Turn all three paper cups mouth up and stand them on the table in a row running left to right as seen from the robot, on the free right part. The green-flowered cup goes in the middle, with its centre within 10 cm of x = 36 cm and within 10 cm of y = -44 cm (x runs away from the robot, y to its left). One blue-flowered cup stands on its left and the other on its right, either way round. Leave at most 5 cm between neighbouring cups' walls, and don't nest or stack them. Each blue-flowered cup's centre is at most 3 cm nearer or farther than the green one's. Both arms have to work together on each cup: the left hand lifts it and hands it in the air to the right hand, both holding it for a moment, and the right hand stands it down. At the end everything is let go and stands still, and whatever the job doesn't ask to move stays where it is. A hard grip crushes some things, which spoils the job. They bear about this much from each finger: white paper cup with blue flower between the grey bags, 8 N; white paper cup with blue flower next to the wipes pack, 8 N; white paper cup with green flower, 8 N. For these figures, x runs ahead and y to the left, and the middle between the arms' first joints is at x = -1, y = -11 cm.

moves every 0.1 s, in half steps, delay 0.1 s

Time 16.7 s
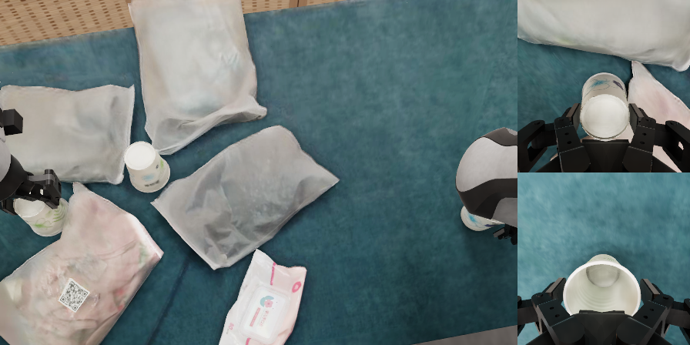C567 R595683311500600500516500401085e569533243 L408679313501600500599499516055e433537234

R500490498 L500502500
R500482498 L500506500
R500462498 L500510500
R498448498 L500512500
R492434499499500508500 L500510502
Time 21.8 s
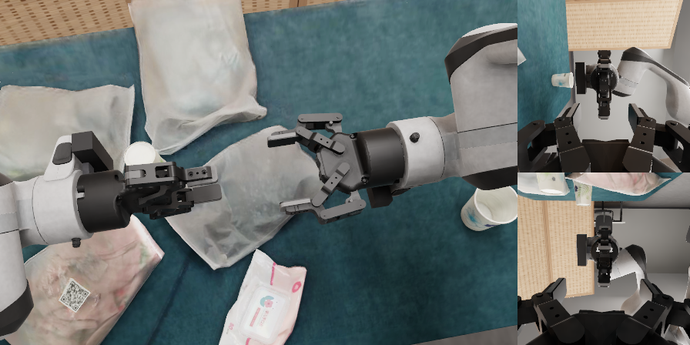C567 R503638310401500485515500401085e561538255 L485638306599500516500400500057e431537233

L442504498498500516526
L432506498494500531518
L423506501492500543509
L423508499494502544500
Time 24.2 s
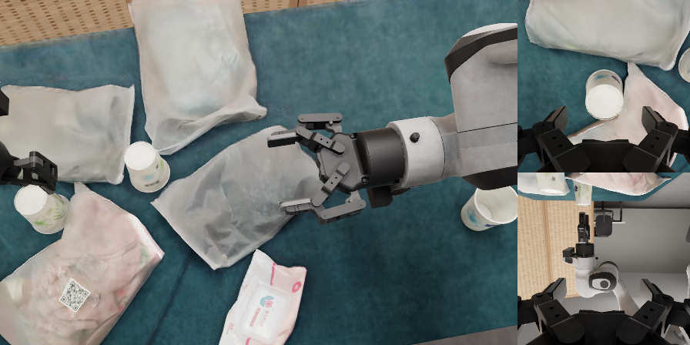C567 R503638310401500485515500401085e561538255 L408669314500600500599500516085e434533226

hold
hold
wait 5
L500514500
L500526500
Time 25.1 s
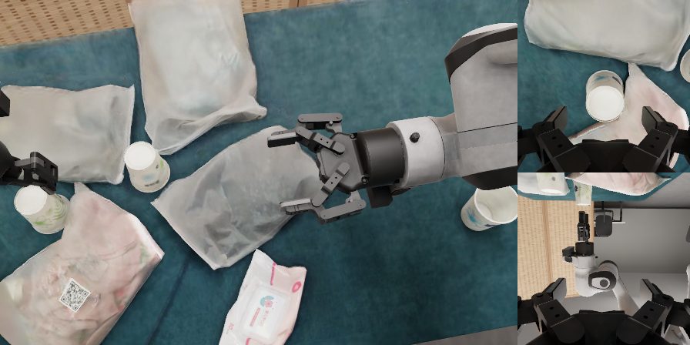C567 R503638310401500485515500401085e561538255 L408670314500600500599500516085e434534228

L500522500
L500518502
L500512500
L500518500
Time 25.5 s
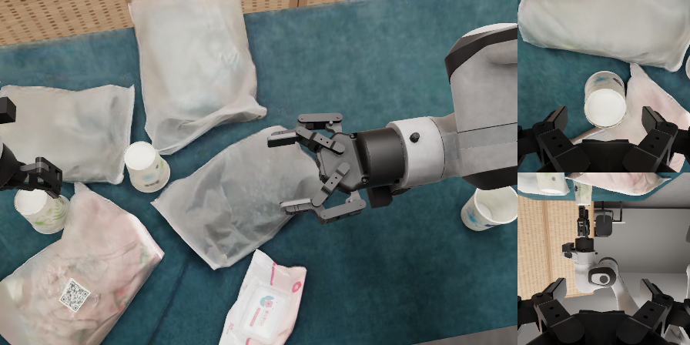C567 R503638310401500485515500401085e561538255 L408674314500600499599500516085e433535230

L500518500
L500514500
L500508500
L500510500502500500470
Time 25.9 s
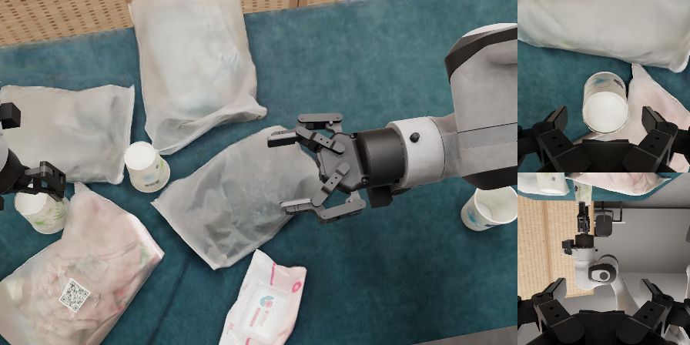C567 R503638310401500485515500401085e561538255 L408677314500600499599500516085e432536232

L500512500502500500470
L500512500502500500474
L500506500500500500483
L500500500500500500492
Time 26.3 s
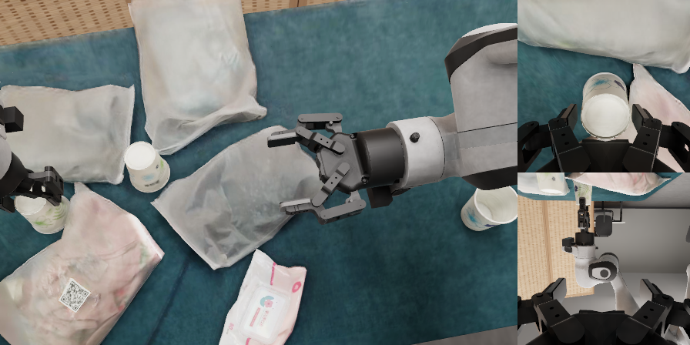C567 R503638310401500485515500401085e561538255 L408679314500600500599500516059e432537234

L502498500
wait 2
L500504500
L500506500
L500510500
L500510502
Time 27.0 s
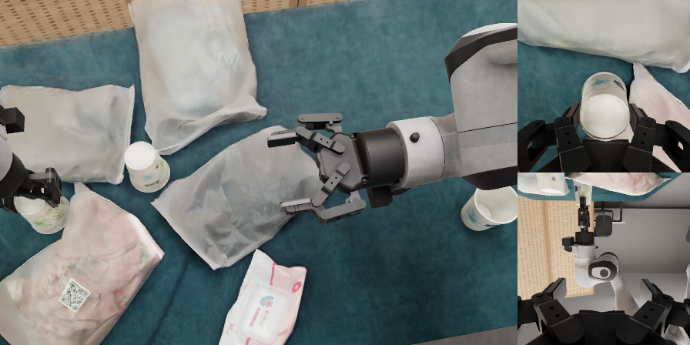C567 R503638310401500485515500401085e561538255 L408680314500600499599500516055e432537234

L500508502
L500506502
L500506502
L500508502
L500508502
L500508502
L500502502
L498498502
L492496501
L488494500
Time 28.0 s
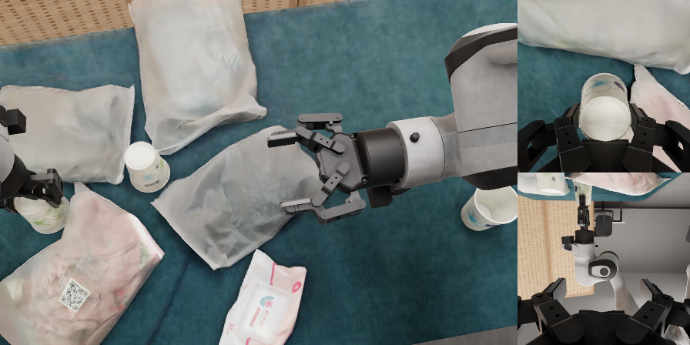C567 R503638310401500485515500401085e561538255 L407681314500600500599500516055e432538235

L486490498
L488488498
L490478499
L492472499
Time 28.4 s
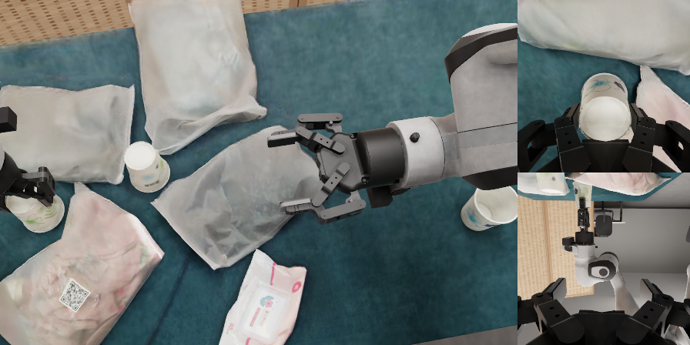C567 R503638310401500485515500401085e561538255 L405679314500600500599500516055e431537234

L496458499
L500450498
L500468498
L501490496
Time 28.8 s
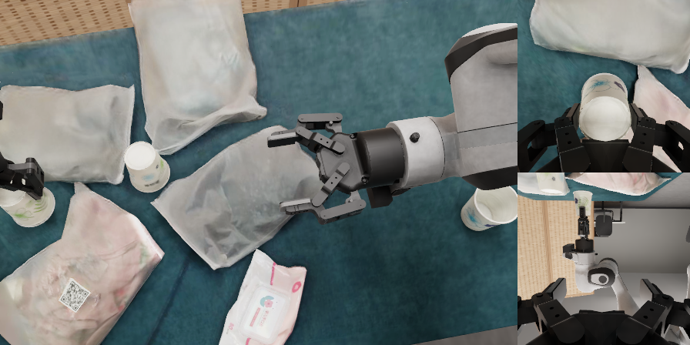C567 R503638310401500485515500401085e561538255 L404671315500600500599500516055e432535229

L500506498
hold
hold
hold
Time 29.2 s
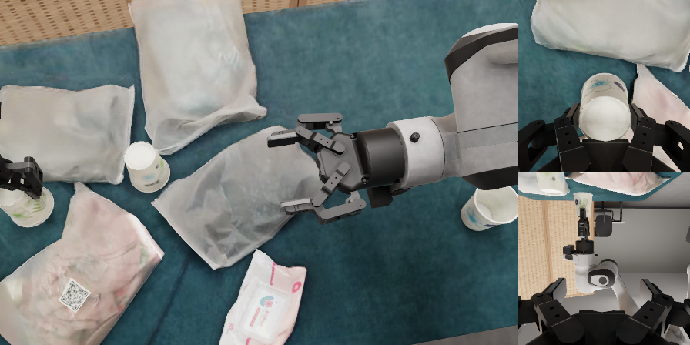C567 R503638310401500485515500401085e561538255 L404671314500600500599500516055e433534228

hold
L500486500
L500472500
L507446497501500490500
L511432495503500480500
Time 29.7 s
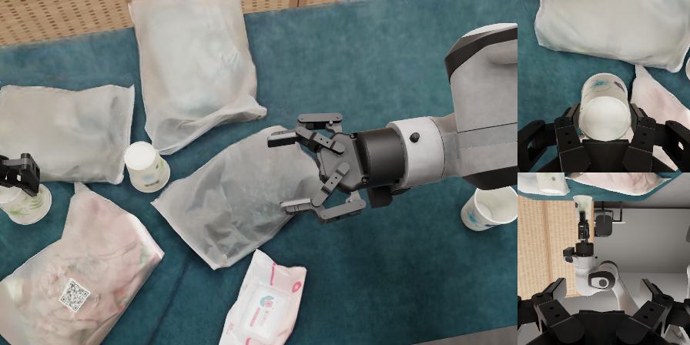C567 R503638310401500485515500401085e561538255 L404667314501600500599499516055e433533226

L519434497505500464500
L527446496506500456500
L543456496507500450500
L549456495509500451500
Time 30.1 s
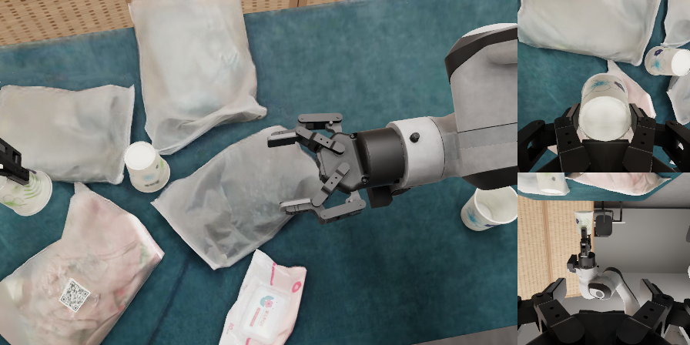C567 R503638310401500485515500401085e561538255 L409654314527596504595473516055e434531219

L566456493509502451500
L572462492509500453500
L588470490507500452500
L597472488509500453500
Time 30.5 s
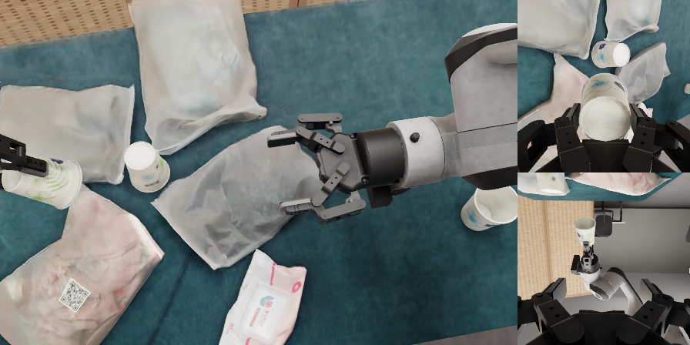C567 R503638310401500485515500401085e561538255 L424646312559580509579440513055e433530217

L605476485509500453500
L611480487509498453500
L619486489508500455500
L621490489508500455500
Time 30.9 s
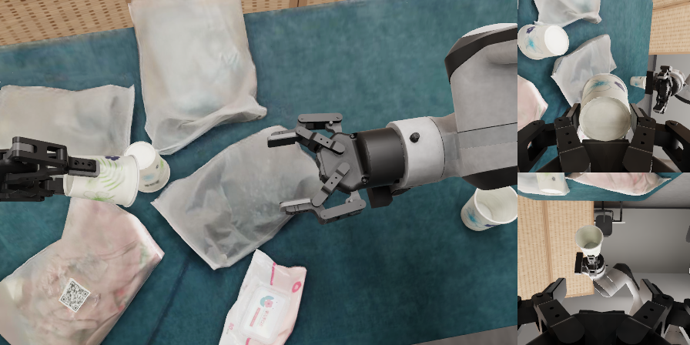C567 R503638310401500485515500401085e561538255 L446640309583554513553416509055e434530217

L619494491507500452500
L614496492507498452500
L598498496508498457500
L587498496508500461500
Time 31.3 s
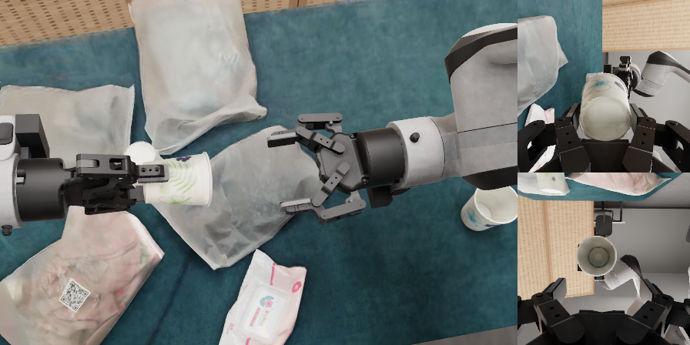C567 R503638310401500485515500401085e561538255 L471639307596522515522402504055e433533224

L559498500505500468500
L542500504504500474500
L525498506504498486500
L522498503
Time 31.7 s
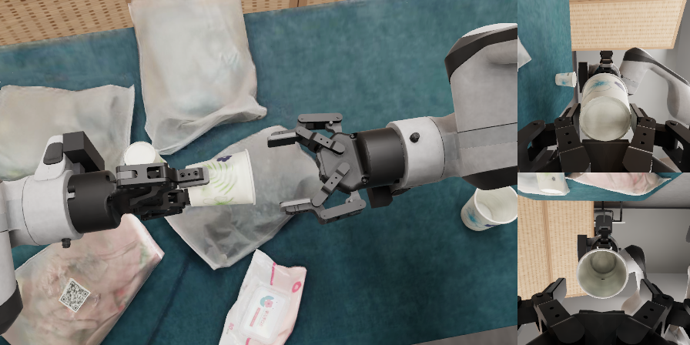C567 R503638310401500485515500401085e561538255 L484639306599500516500400500055e432537233

L512500502
L504498501
hold
hold
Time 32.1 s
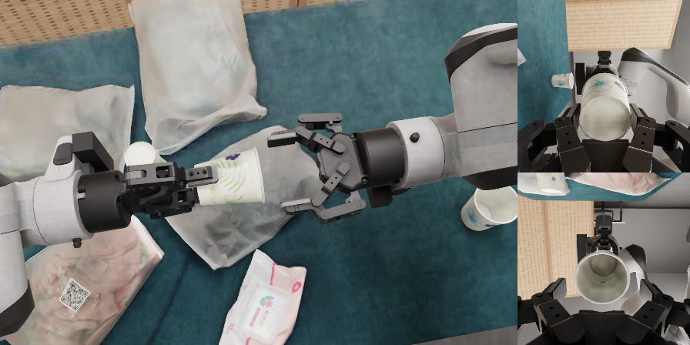C567 R503638310401500485515500401085e560538255 L486638307599499516499400500055e432537234

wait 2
R482498497
R466498497
R472500498
R478500499
R484496500
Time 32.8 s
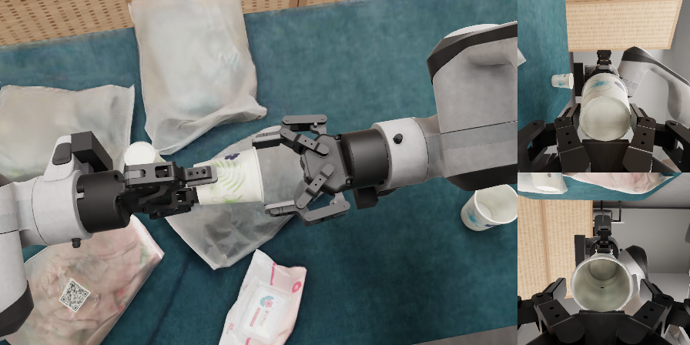C567 R498639309401500484516500401085e559538255 L486638307599499516499400500055e432537234

R476498497
R476500497
R484500498
R492498499
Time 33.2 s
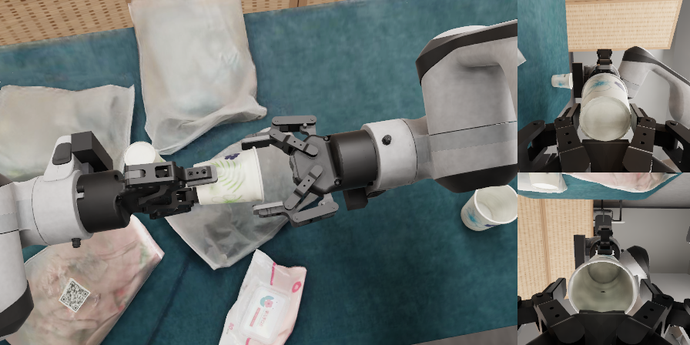C567 R494638309401499484516500401085e558538254 L486638307599499516499400500055e432537234

R490498499
R486498498
R484500498
R488500498500500498484
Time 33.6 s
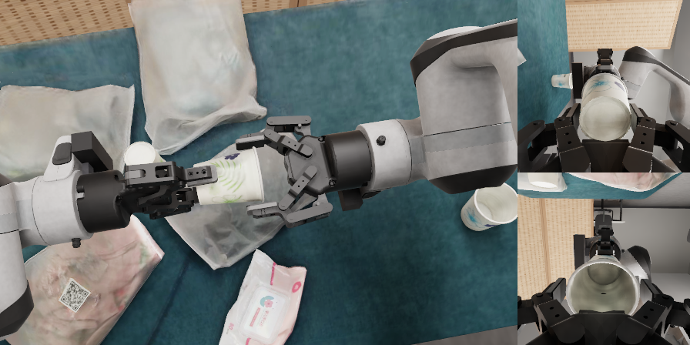C567 R492638308401499484516500401085e558538254 L486638307599499516499400500055e432537234

R496498499500500498484 L502500500
R500498500500500500487
hold
hold
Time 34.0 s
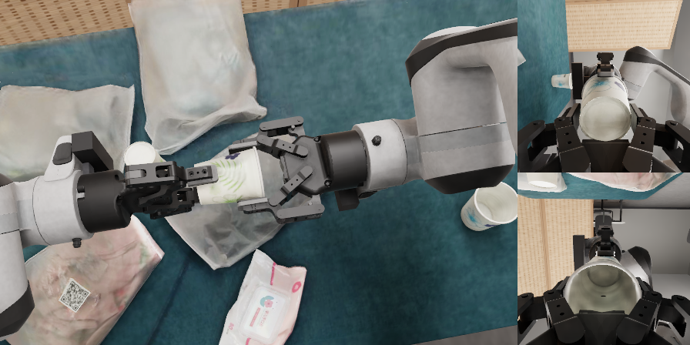C567 R491638308401500484516500401069e557538253 L486638307599499516499400500055e432537234

hold
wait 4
L502500500500500500530
L502500500500500500530
R516500502 L486502500500500500526
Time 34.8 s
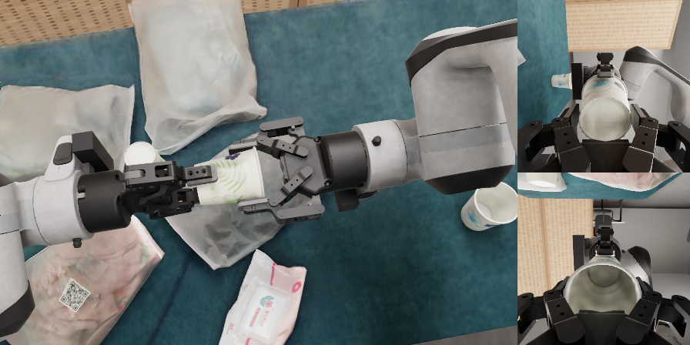C567 R491638308401500484516500401069e558538253 L486638307599499516499400500063e432537234

R534500505 L466504499500500502518
R561502509503500482500 L451506501495502518510
R576506509505500462500 L451508505493502533500
R584504506507500450500 L456506514494502544500
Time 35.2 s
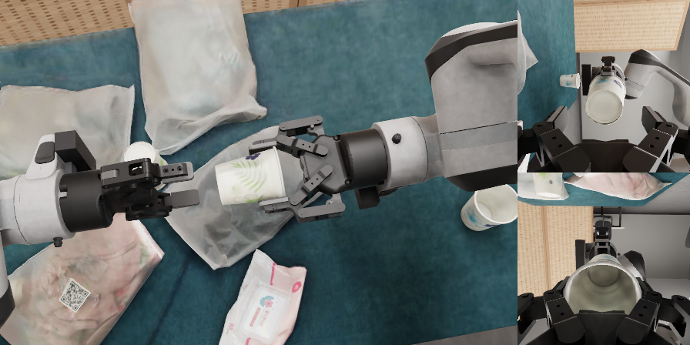C567 R500640309402508484516500401069e560537251 L479640307598508517508400502085e432536231

R587504498507500452500 L459510516492502545500
R591520497506500454500 L456524522492500545500
R593522499506500454500 L456524528492500545500
R593520497507500452500 L462522529492502543500
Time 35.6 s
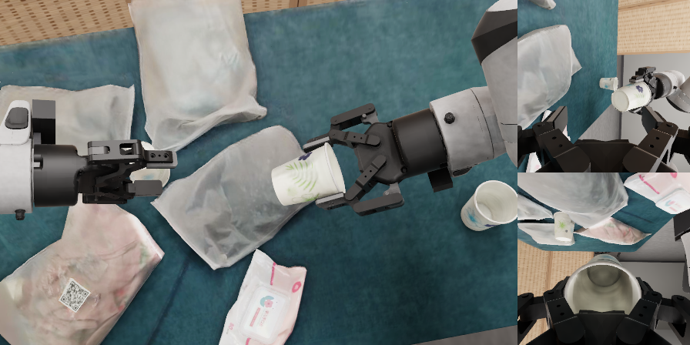C567 R519643310411543486516500401069e567530236 L469643312590541515541409507085e436531222

R594524495507500452500 L461524533492502545500
R592530493507500452500 L463530535492500545500
R592534493507500452500 L465530535492500545500
R586536494507502452500 L467534536492500545500
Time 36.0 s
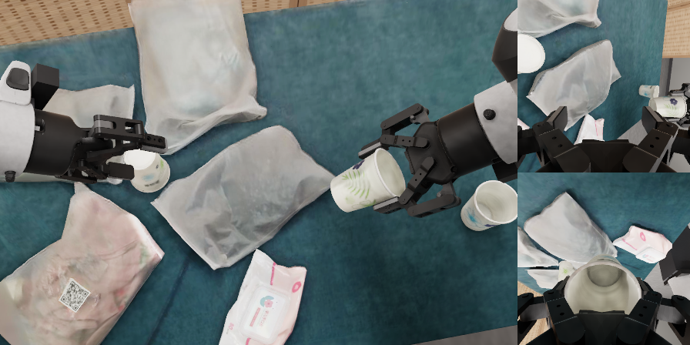C567 R540649310431572489516500401069e571528225 L461648319571569512568428511085e438531221

R582538493507502452500 L466536538490500545500
R578544493509500453500 L471540536490502545500
R574548494509500453500 L471540534492502545500
R566552493507502452500 L473542531491500547500
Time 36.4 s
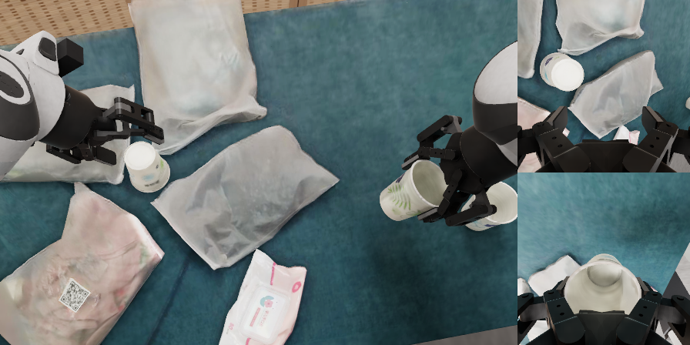C567 R557657309460592494516500401069e572527220 L455655327545589508588454514085e440532225

R559554494507502452500 L476544527491500547500
R549554499506500454500 L481542522492500543500
R540554500508500459500 L481540520492500539500
R528554500505502477500 L484534510493500533500
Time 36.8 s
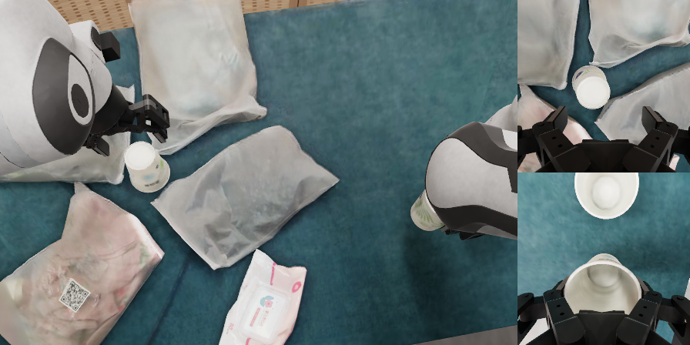C567 R569668308493600498516500401069e570528223 L451663332515599503598485515085e443535232

R522554501503502492500 L489530508496500526500
R516540504 L491524505498500514500
R507524507 L492522503
R497506504 L492514503
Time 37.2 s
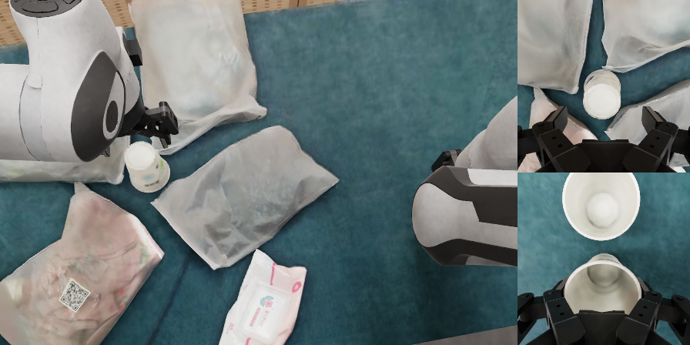C567 R573678308500600500516500401069e568529233 L450668333500600500599500516085e445538237

L496506501
L496502499
L496502499
L496502499
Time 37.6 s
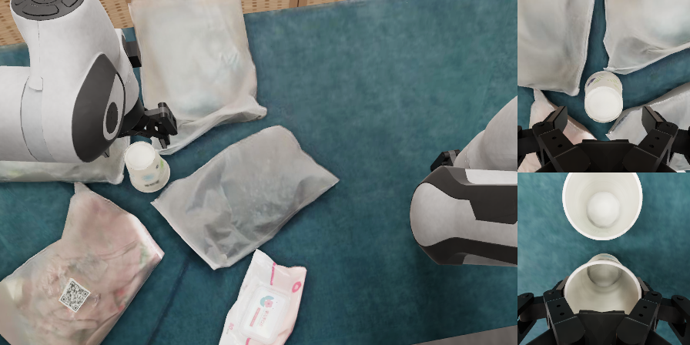C567 R573679308500600500516500401069e568529234 L450669333500600500599500516085e445538238

L496502499
L496502499
L496504497
L496504497
L496502499
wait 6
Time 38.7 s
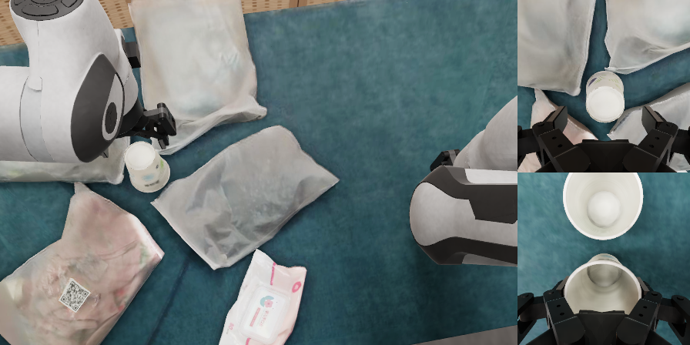C567 R573679308500600500516500401069e568530234 L449669333500600500599500516085e445539238

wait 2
R500510500 L500514498
R498520500 L500528498
R498520502 L502524500
R500514502 L502518502
R500506502 L500512500
